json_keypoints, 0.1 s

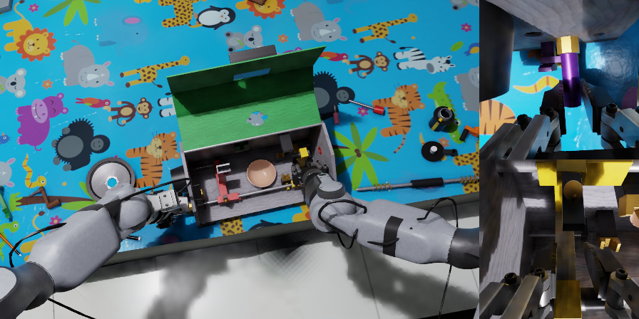R 565 -156 311, 71 4 -71, -4 100 1, 28. L 493 186 278, 21 -24 -95, -98 -5 -21, 16. Camera 105 84 1605, 35 -6 -93, -17 -99 0
{"right": {"points": [479.9, -160.4, 395.5, 565.6, -179.7, 310.4, 563.5, -132.0, 310.9]}, "left": {"points": [467.4, 215.2, 391.3, 475.5, 185.3, 274.0, 510.5, 187.0, 281.4]}}

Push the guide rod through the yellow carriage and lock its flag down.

{"right": {"points": [479.8, -160.3, 395.5, 565.6, -180.2, 310.4, 563.5, -131.5, 310.9]}, "left": {"points": [488.2, 216.2, 393.8, 485.6, 185.8, 277.4, 505.6, 186.8, 278.4]}}
